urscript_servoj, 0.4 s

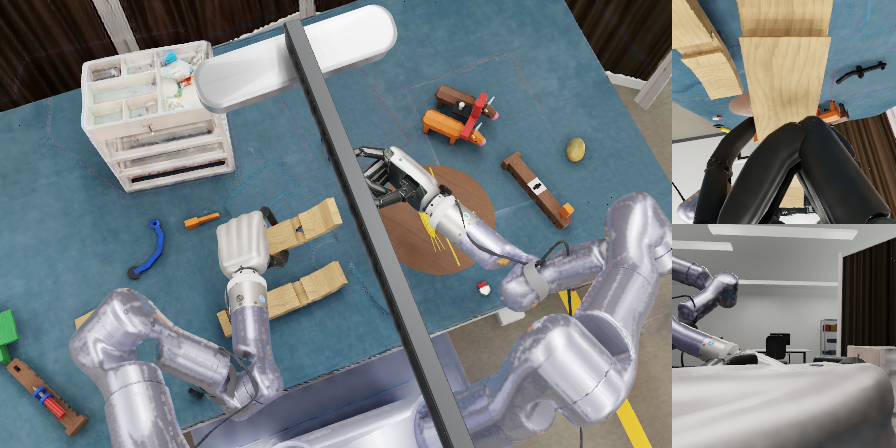R joints 28 -87 12 -89 -86 65 67, 394 -119 236, 6 92 39, 100 -7 1, 52, tips -16 92 122, -32 130 144, -31 74 86, -43 74 67, -58 71 57. L joints -79 -105 -5 -106 10 96 23, 386 10 125, 9 -75 -65, 99 -2 16, 43, tips 22 92 123, 45 124 144, 34 77 77, 47 83 63, 62 81 51. Camera -24 59 1262, 33 -12 -94, -35 -94 0
servoj([0.4821, -1.5101, 0.2042, -1.5482, -1.5096, 1.1368, 1.1699]) # right
rq_move(118) # right
set_thumb([-0.016, 0.092, 0.122]) # right
set_index([-0.032, 0.130, 0.144]) # right
set_middle([-0.031, 0.074, 0.086]) # right
set_ring([-0.043, 0.074, 0.067]) # right
set_little([-0.058, 0.071, 0.057]) # right
servoj([-1.3736, -1.8287, -0.0881, -1.8469, 0.1700, 1.6758, 0.4094]) # left
rq_move(137) # left
set_thumb([0.022, 0.092, 0.123]) # left
set_index([0.045, 0.124, 0.144]) # left
set_middle([0.034, 0.077, 0.077]) # left
set_ring([0.047, 0.083, 0.063]) # left
set_little([0.062, 0.081, 0.051]) # left

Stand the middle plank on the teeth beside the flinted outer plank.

servoj([0.4837, -1.5074, 0.1984, -1.5473, -1.5136, 1.1337, 1.1722]) # right
rq_move(102) # right
set_thumb([-0.016, 0.092, 0.121]) # right
set_index([-0.032, 0.129, 0.144]) # right
servoj([-1.4903, -1.8985, -0.1961, -1.7439, -0.1258, 1.6768, 0.6504]) # left
rq_move(255) # left
set_index([0.045, 0.125, 0.144]) # left
